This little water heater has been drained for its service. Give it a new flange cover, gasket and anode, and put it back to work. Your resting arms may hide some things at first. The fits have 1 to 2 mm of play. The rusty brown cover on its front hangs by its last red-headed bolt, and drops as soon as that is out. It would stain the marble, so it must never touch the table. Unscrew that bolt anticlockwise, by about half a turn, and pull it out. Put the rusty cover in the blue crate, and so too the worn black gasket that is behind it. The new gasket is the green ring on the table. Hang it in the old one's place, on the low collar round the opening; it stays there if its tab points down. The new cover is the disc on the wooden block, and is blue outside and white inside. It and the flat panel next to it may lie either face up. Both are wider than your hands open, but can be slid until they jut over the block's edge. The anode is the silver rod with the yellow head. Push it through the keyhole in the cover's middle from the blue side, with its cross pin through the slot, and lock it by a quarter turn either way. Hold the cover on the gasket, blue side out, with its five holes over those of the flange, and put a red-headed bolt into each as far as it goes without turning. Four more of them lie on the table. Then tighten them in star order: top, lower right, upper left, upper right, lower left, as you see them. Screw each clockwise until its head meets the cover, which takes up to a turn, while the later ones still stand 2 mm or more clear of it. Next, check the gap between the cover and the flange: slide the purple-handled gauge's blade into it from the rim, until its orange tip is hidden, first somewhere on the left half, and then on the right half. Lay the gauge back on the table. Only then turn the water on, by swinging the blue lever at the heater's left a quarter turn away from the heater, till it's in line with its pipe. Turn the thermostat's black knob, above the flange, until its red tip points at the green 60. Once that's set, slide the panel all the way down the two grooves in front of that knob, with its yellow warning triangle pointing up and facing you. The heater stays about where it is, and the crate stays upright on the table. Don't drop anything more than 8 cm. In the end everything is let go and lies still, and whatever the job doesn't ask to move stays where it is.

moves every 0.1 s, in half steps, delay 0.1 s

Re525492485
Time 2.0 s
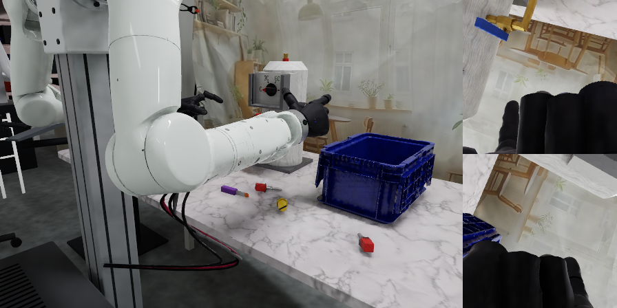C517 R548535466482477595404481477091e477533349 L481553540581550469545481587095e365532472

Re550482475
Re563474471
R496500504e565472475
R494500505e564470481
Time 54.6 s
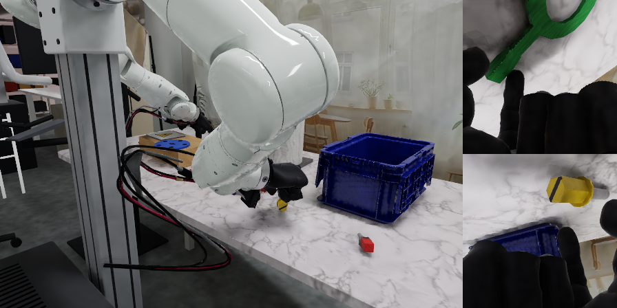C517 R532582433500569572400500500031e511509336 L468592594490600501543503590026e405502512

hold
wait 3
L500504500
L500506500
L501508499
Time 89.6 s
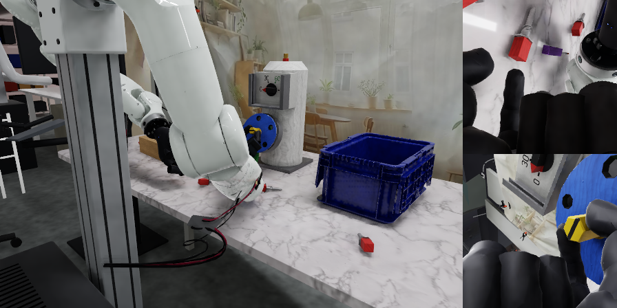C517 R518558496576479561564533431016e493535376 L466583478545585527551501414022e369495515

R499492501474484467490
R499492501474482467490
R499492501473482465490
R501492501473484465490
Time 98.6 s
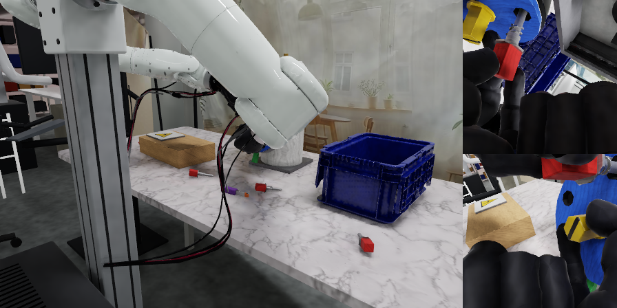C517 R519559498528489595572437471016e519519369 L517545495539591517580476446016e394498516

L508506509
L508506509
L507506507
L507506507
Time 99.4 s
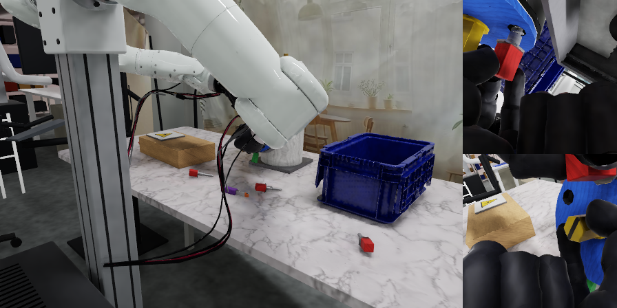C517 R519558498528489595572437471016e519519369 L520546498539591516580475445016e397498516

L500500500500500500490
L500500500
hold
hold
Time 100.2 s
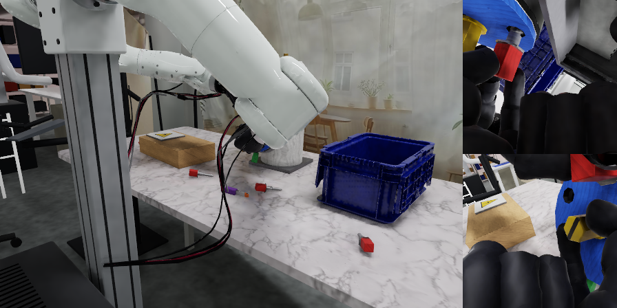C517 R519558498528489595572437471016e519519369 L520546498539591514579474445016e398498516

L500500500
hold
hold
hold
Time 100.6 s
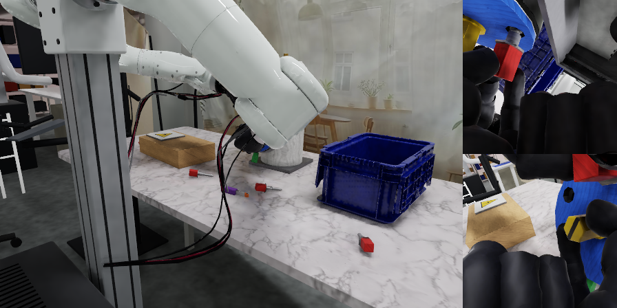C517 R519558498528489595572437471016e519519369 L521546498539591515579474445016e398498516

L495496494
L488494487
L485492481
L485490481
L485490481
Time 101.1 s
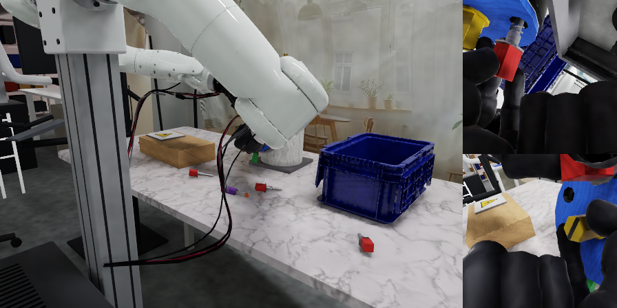C517 R519558498528489595572437471016e519519369 L519545495539591515580475445016e396498516

L486492485
L489494488
L489496488
L491494487
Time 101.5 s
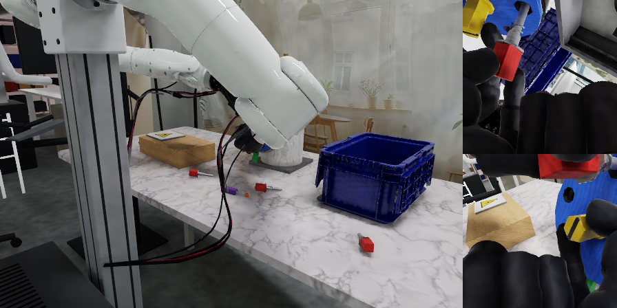C517 R519558498528489595572437471016e519519369 L516544493539591515580475445016e394498516

L491494487
L493496493
L496498496
hold
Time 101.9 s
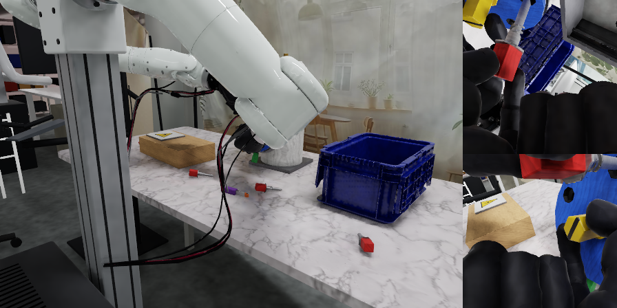C517 R519558498528489595572437471016e519519369 L515543491539591515579475445016e392498516

hold
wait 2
L497500506496504504490
L497500511493510507490
L501498513496506504490
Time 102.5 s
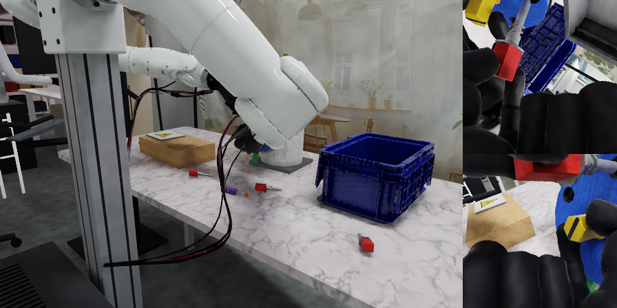C517 R519559498528489595572437471016e519519369 L514543491538592512579475444016e393498517

L507500510
L508504506
L510506507
L508506509
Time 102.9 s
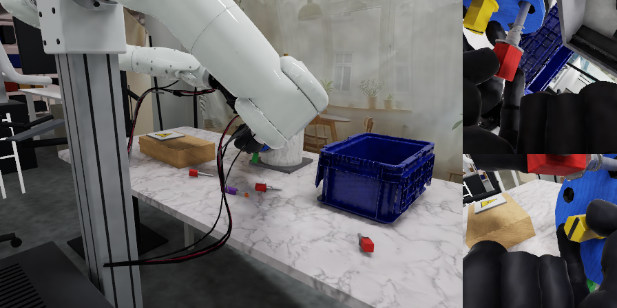C517 R519559498528489595572437471016e519519369 L515543494537592510578474443016e394497517

L508506509
L508506509
L508506509
L510506510
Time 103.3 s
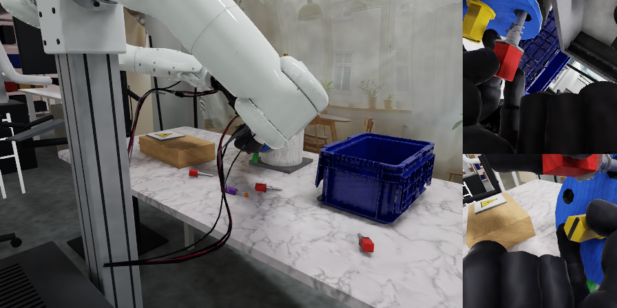C517 R519559498528489595572437471016e519519369 L517544495537592510578474443016e396497517

L510506510
L508506509
L508506509
L508506509
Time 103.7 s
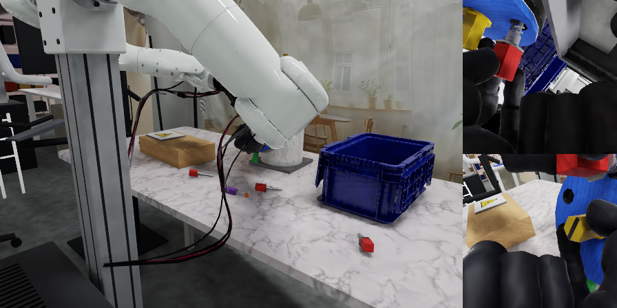C517 R519559498528489595572437471016e519519369 L518545497538592510578474443016e398497516

L510508510
L509508513
L509506513
L509506516
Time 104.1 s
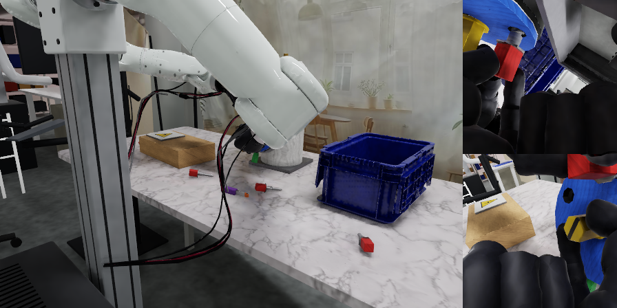C517 R519558498528489595572437471016e519519369 L520546498537592509578474443016e400497516

L509506516
L509506513
L500500500500500500490
L500500500
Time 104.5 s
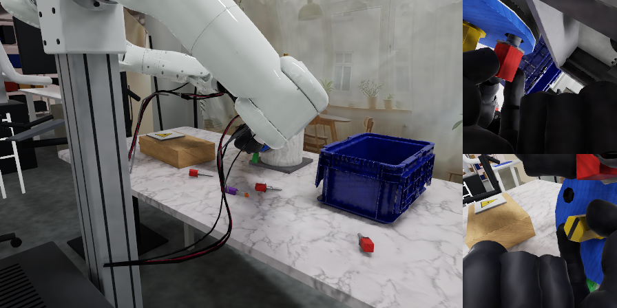C517 R519559498528489595572437471016e519519369 L521546499537592508577474442016e402497515

hold
hold
hold
R500500500493496493490
R500500500486492485490
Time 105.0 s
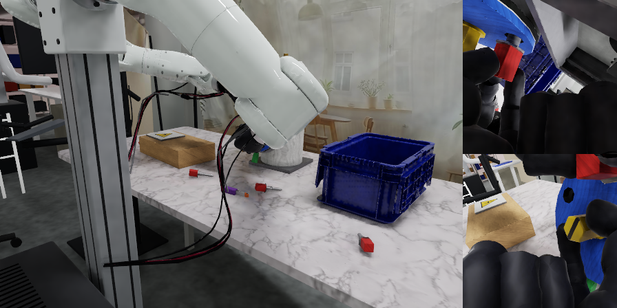C517 R519559498528489595572436472016e519518369 L521546499538592508577474442016e402497516

R500498500484490480490
R500498500484490480490
R500500500491494487520 L500500500500500500514
R500500500499498496520 L500500500500500500514
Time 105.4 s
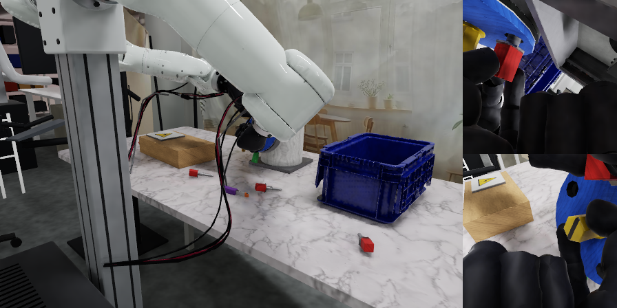C517 R519559498521497598565426483016e521516371 L521546499538592508577474442016e402497516

R500500500500500500515 L500500500500500500511
hold
hold
hold
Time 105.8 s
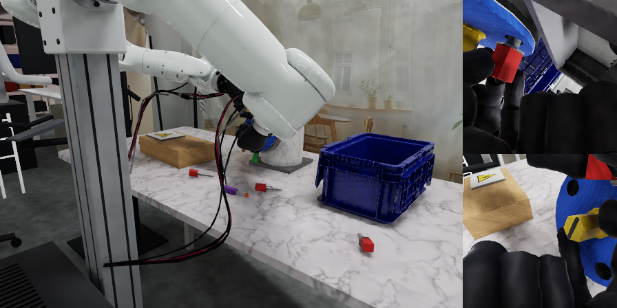C517 R519559498521497598564425484029e522516371 L521547499537592509578474442022e401497516

hold
R484490480 L481490480
R467480459500498497500 L463482461500502500500
R465492454502482485500 L439498475507522502500
R473504459502468473500 L425520499513538505500
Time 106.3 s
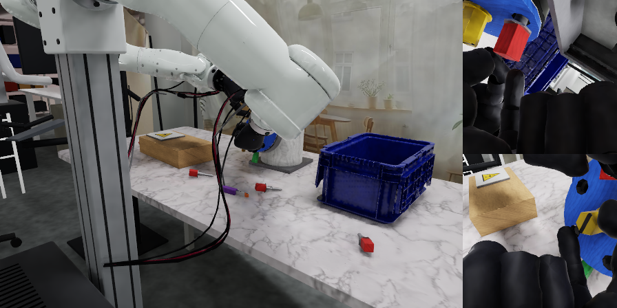C517 R516557493518496598562423485029e522514367 L516545495538592508575474439022e398497517

R486518461501458463500 L414540528520544506500
R491520464503450456500 L407546538522550506500
R497524465503448453500 L401548540521548502500
R497526465503448453500 L400546536520544495500
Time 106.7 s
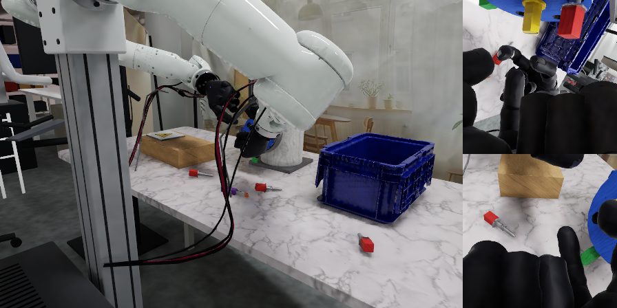C517 R513560485485493599540408500029e525510363 L499552498539592507550485415022e394492519

R497524465502450455500 L388550533519538488500
R497524465502450455500 L380552530516536482500
R497522467503450456500 L373552525515532478500
R495520469503452456500 L373552520512528475500
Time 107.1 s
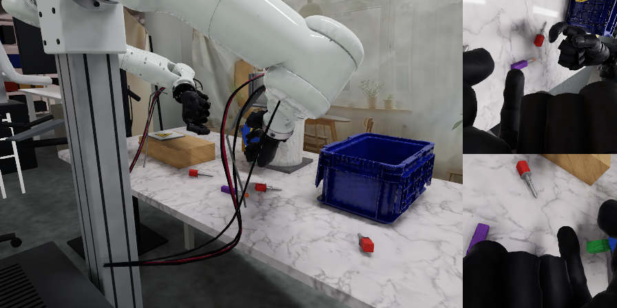C517 R513565478449503586505400506029e529505364 L477561504552585507522494403022e384489520

R494518470503450456500e528454509 L375550515509526475500
R491516470504448455500e528452512 L378550516511526476500
R494514470506448454500 L425532510508514488500
R492514471504448455500 L472514505
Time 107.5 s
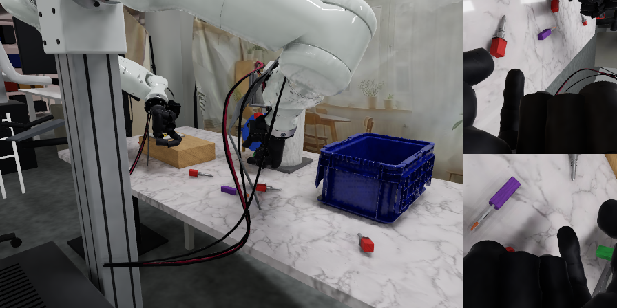C517 R513569472426522563471404499029e533498365 L455570507567574502503500400022e372489518

R491512473504446455500
R492510474506444454500 Le510486507
R492510474507444452500 Le510484507
R491508476507444452500
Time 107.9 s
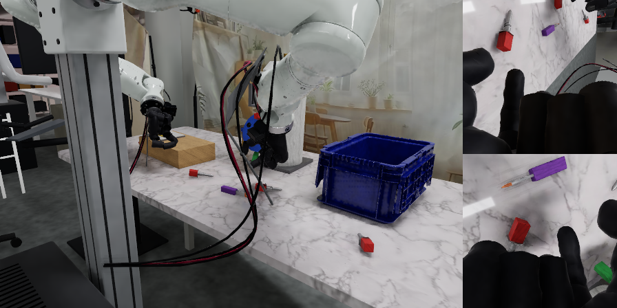C517 R512572467419548534444420478029e536491367 L453571507567574502503500400022e370488518

R491508476507446455500
R491508476507446455500
R492510477506446456500
R491508478504446455500
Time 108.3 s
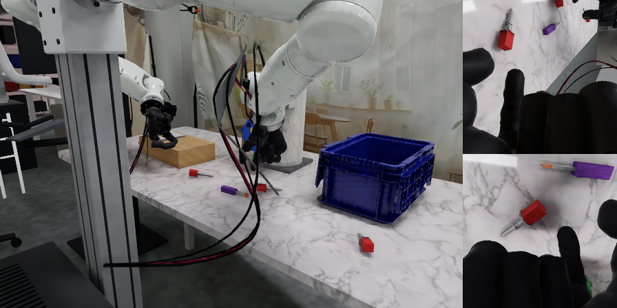C517 R512574462432573507434444449029e538486368 L453571507567574502502500400022e371487518

R494510481506448454500 Le511484506
R491510481507448455500 Le512482508
R494512481506448456500
R493512484504448455500
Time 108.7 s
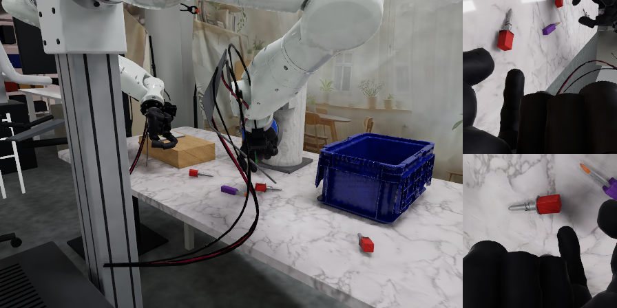C517 R513576459462592491443469424029e539482370 L453571507567574502502500400022e372485519

R496514484506448454500
R496516484506450454500e502496514
R499518484506450454500e501498516
R498518486504452455500 Le511486506
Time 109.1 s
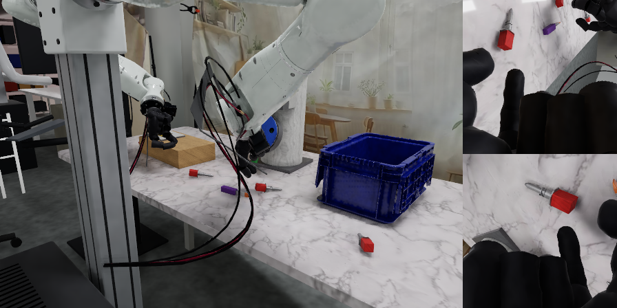C517 R513578457500599489469490406029e540480374 L453571507567574502503500400022e372485519

R499518484504452455500 Le511484506
R500518486506450454500
R505520485506450451500
R506520483504450452500
